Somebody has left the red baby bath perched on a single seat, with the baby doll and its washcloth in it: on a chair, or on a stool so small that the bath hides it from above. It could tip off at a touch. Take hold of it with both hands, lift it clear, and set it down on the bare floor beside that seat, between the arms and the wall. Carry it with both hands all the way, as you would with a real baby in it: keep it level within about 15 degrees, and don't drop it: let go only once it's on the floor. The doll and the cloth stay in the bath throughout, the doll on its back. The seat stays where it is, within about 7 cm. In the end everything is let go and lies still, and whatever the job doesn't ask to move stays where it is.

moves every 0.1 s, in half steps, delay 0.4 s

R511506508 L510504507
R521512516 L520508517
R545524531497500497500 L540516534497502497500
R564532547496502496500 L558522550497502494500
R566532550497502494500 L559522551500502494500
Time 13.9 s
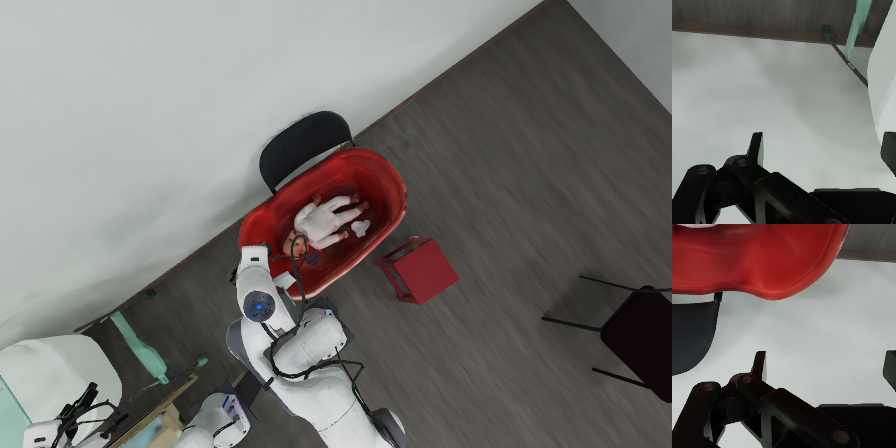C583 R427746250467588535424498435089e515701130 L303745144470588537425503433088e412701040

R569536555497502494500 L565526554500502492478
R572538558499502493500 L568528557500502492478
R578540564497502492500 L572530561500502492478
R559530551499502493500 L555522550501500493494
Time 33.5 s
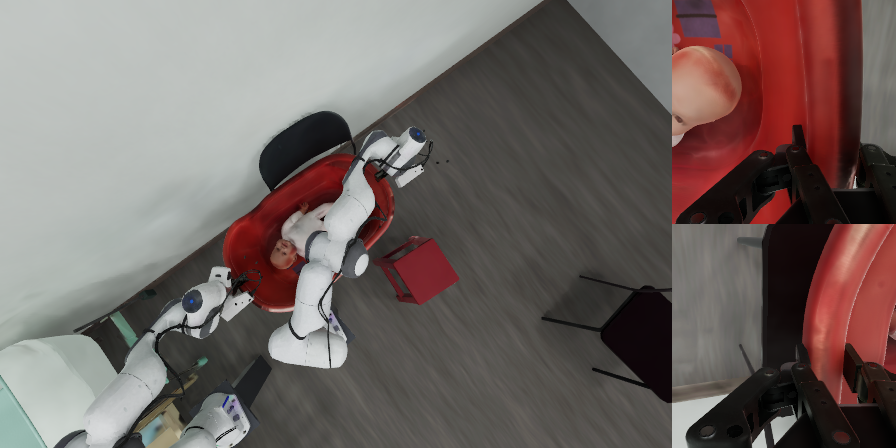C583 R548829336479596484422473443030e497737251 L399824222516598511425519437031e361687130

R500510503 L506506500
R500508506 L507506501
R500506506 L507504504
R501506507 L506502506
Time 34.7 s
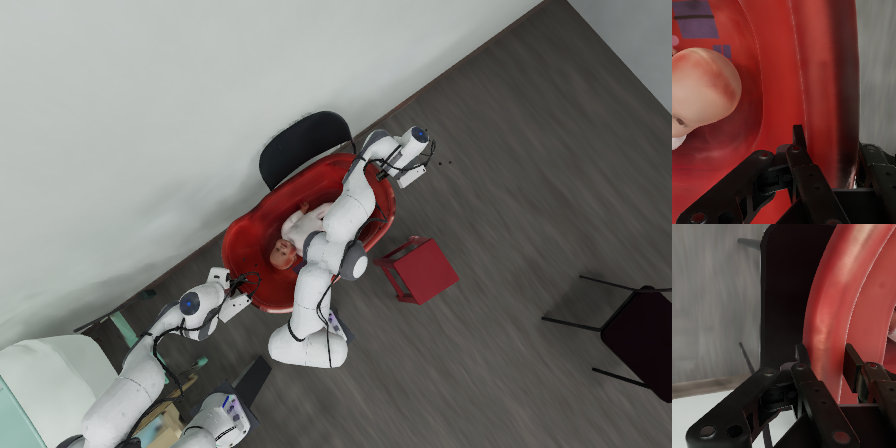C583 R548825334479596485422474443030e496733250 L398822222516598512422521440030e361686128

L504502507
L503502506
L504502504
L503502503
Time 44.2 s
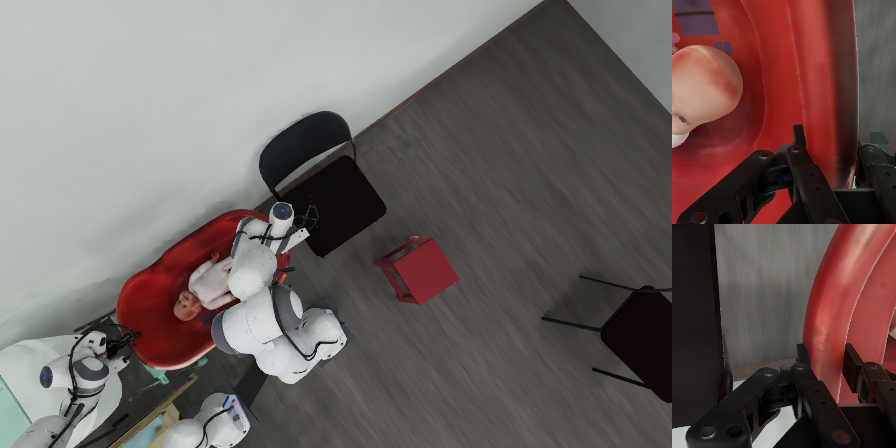C583 R433840273479597485421475444030e451686211 L281838162518598512421522442030e331688106

L499496499
L500496497
hold
hold
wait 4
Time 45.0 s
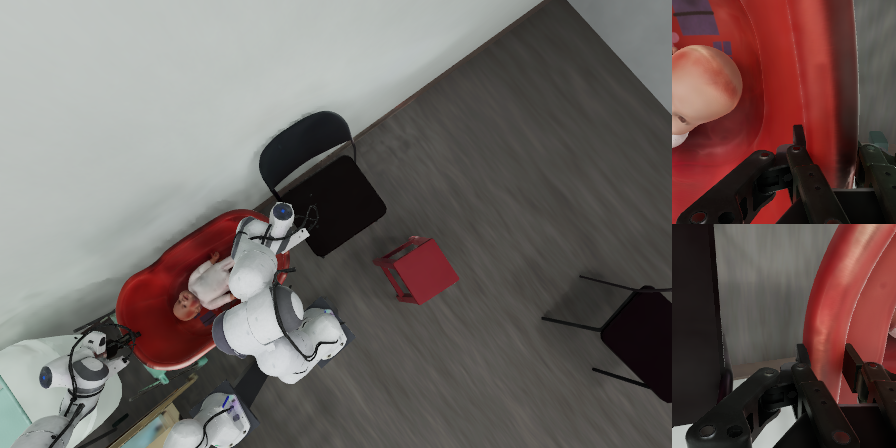C583 R433839273479597486421475444030e451686210 L281837163518598512421522442030e332687106

hold
L500502500
R499504499 L500504500
R499508499 L500510500
R499514499 L500516500
R500526500 L501526501
R499536501 L500536503
R499552501 L497552506
R499566504 L497568508
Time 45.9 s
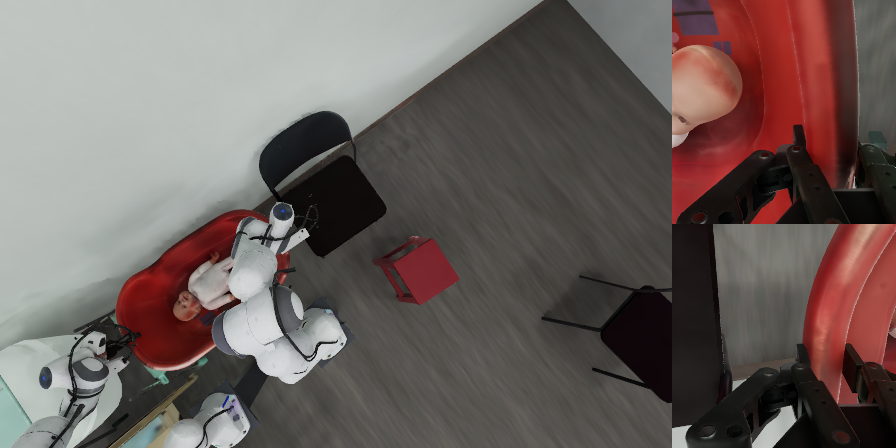C583 R433840272479597485421474444030e451686210 L281837162518598512421521442030e332687105

R500582508 L499586513
R501594513 L500600517
R501606516 L499614521
R500616517 L499622524
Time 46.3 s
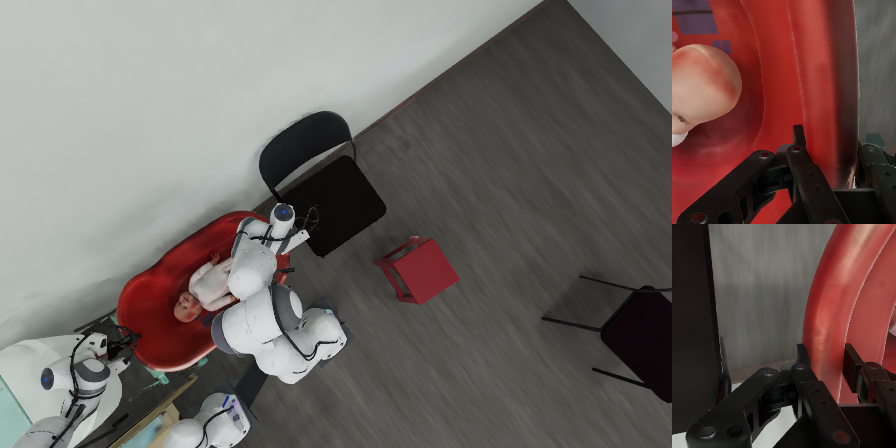C583 R433842271478596485421473445030e449687212 L281839160517598512421521442030e330688106

R497622514 L496628521501500501490
R496626513501496499490 L496632516
R497602508 L494610514
R493600501501494499490 L494608500499498501490
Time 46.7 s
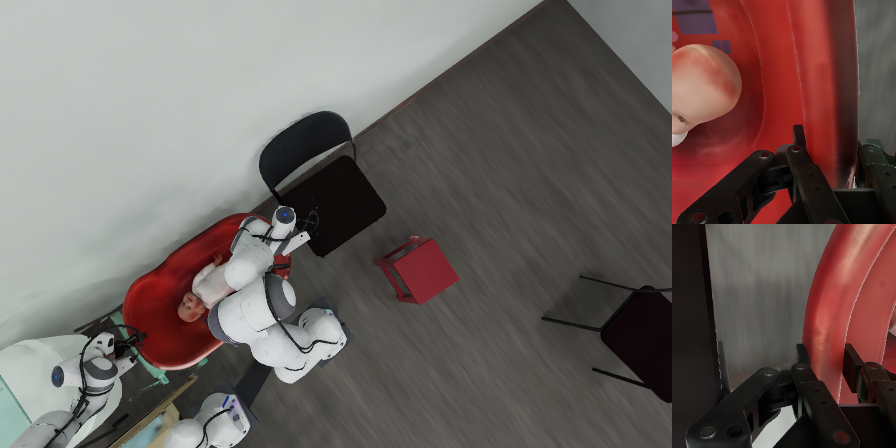C583 R433851270478596485421474445030e445692217 L282848159517598512422521441030e325693107

R487600496501494501490 L493606490497498503490
R489584494501494501490 L493590490
R486590489501492501490 L494596477496498507490
R484592484501492501490 L496604470494496508490
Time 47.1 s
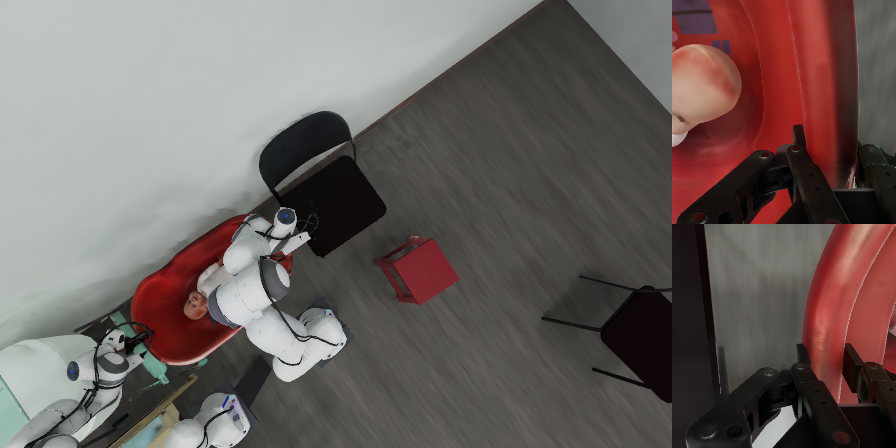C583 R432864271479597485421474445030e440702226 L282862159517598512422521441030e317701111

R487580484503492500490 L496592473494498508490
R486586480503492500490 L499600465494496508490
R483592477501490501490 L499604459494496508490
R487580479501492501490 L500592466494496508490
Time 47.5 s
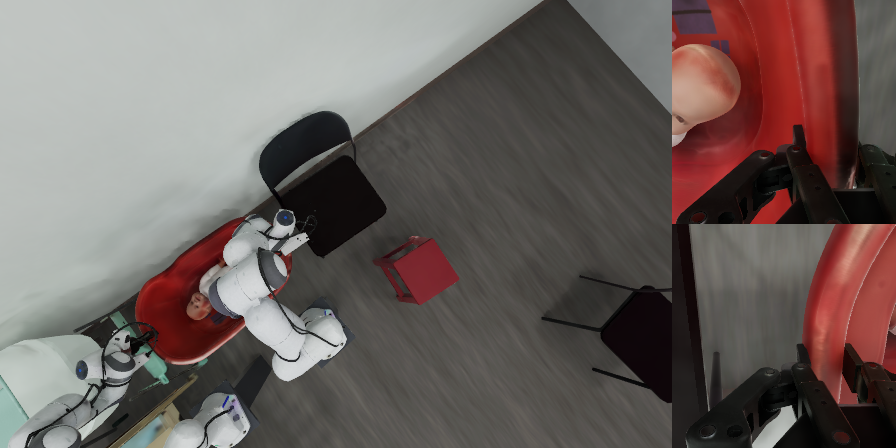C583 R429874270479597484422474444030e437709231 L281871155515598512423519439030e312708113

R487588476501490501490 L500598460493496507490
R486592472501490501490 L500604455492496508490
R489582475501492501490 L501594462493498507490
R489588472500490500490 L501602456492498508490
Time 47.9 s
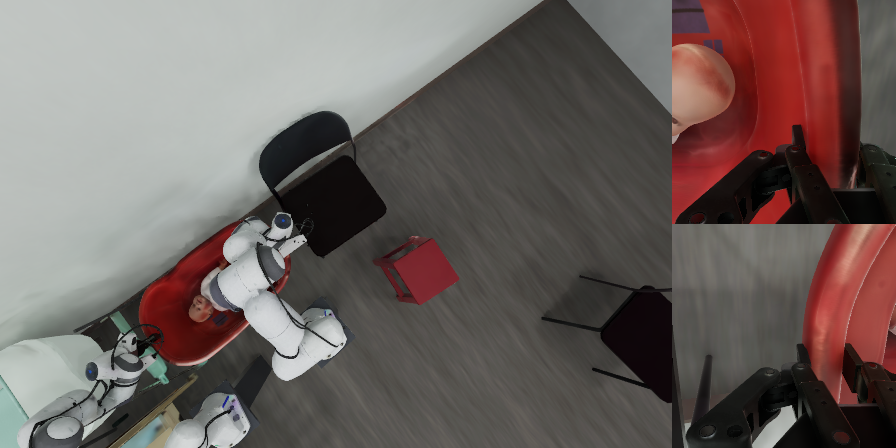C583 R426883268480597484423474442030e435717235 L280880149512599510424515437032e308715115

R489596472500490500490 L503610455492496508490
R493584473501492501490 L503598460492498508490
R494594472501492501490 L503608460493498507490
R496602470501492501490 L506616460493498507490
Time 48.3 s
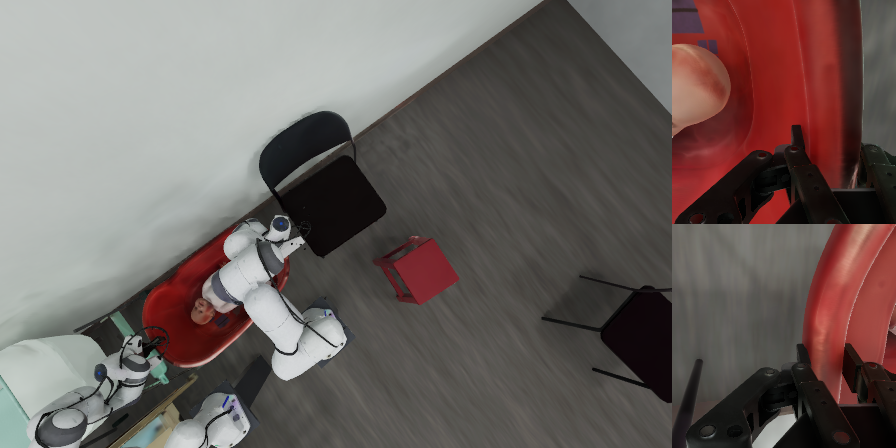C583 R422893266480597484425474439030e433725238 L280890143509599508425512435033e304723116

R500590475500492500490 L506604466493498507490
R503600475500494500490 L506614472494498506490
R507606476 L507622476494500506490
R510590476 L506606480494500506490
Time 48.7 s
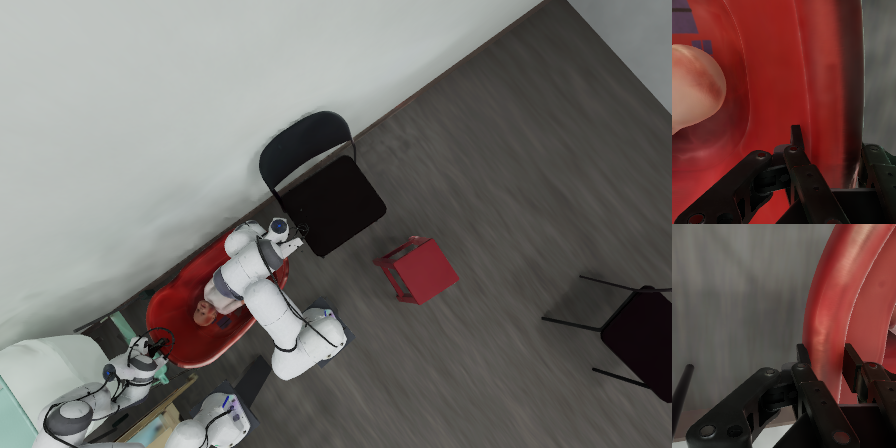C583 R420901264480597483426474438030e431733240 L280898139507600506426509433033e301731117

R513594476 L507610482494500506490
R514598475 L507614482494500506490
R514600475 L507616482496500507490
R516604473 L509616480496500507490
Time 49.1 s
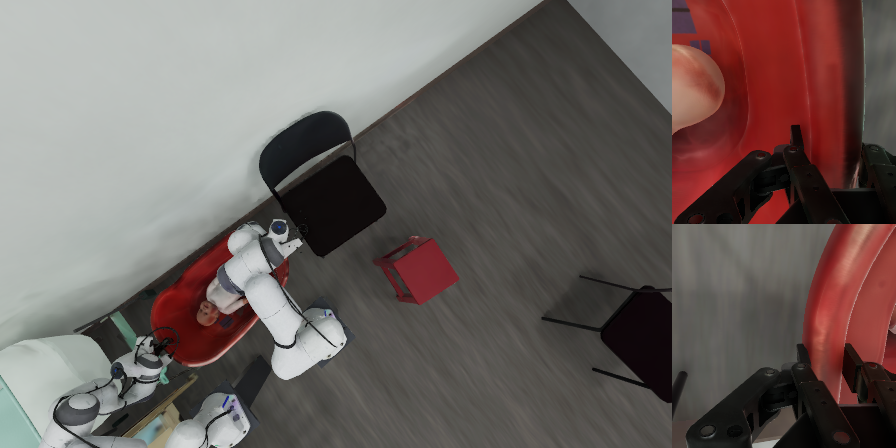C583 R418912264481597483427474437030e430743242 L279909137506600505427508432034e299740118

R524608470 L514612480496502504490
R528604469 L518604482496502504490
R527580467 L517582480496502504490
R523568469 L516572479496500504490
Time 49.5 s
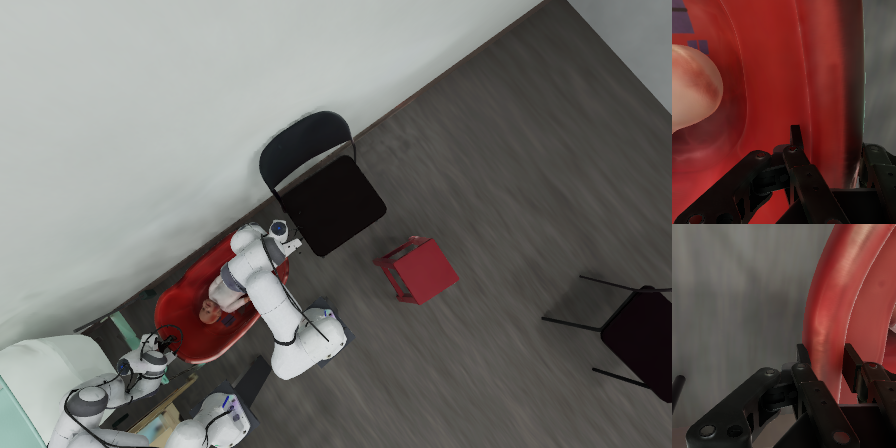C583 R416920265481597484426475437029e430751243 L278919137506600505427508432034e298751119

R523558469 L516564479496500504490
R523550469 L517556477494500503490
R524550467497494500490 L518556476494500503490
R525550466497494500490 L520558475494500503490
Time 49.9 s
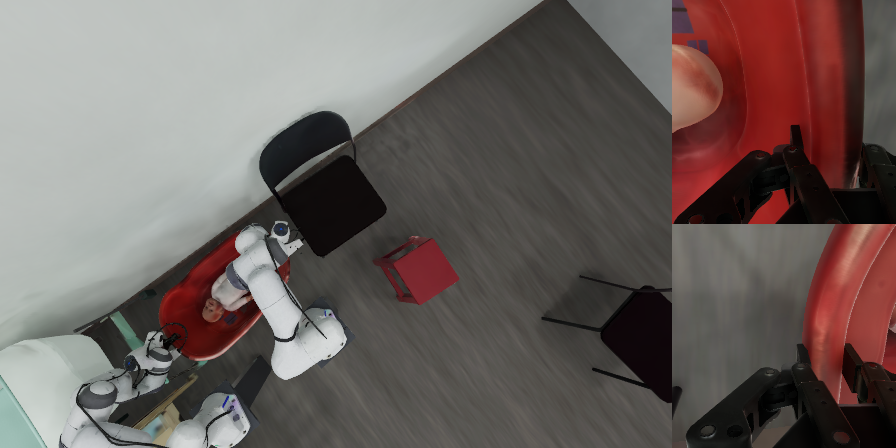C583 R417930265481597484426475437029e430761243 L278928138505600506427508432034e298760119

R527550465497494500490 L521560473494500503490
R528546463497494500490 L523556472494500503490
R528546463497494500490 L524556470494500503490
R528546463496494499490 L524556470493500501490
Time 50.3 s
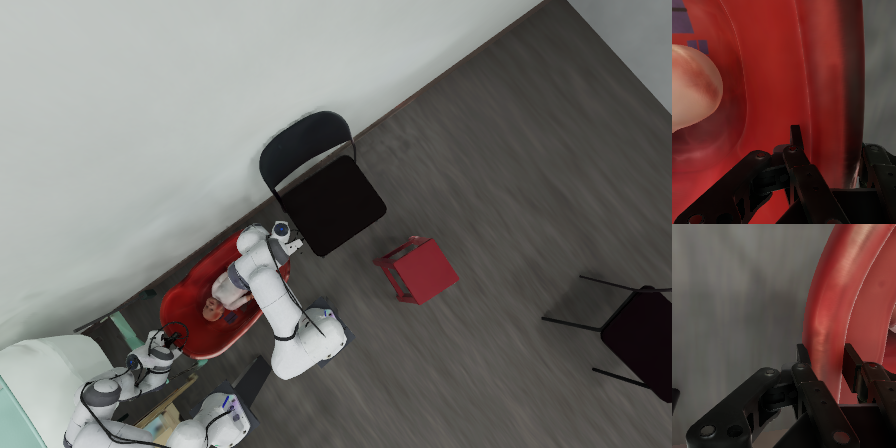C583 R416933265480597485426475437029e430765243 L278931138505600506427507432034e298763119

R528542463496494499490 L524552470493500501490
R528540463496494499490 L524550470493500501490
R528536463496494499490 L524546470493500501490
R530532462496494499490 L525544469493500501490
